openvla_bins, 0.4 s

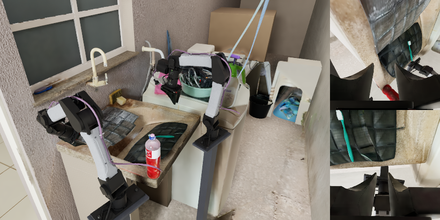R 56 -50 1328, -13 81 57, 54 -42 72, 23. L -388 141 1137, 29 29 91, 44 -89 15, 43. Camera 795, 0 -86 -51

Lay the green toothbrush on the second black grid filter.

128 128 128 129 128 128 67 128 128 128 128 128 128 128
